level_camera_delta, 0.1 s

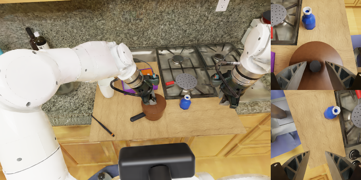R 320 512 378, -1 99 17, 21 -16 96, 31. L 68 600 453, 50 86 2, 6 -1 -100, 37. Camera 722, -2 76 65, 100 3 0

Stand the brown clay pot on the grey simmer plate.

R500500500500500500499 L498499501500500500501
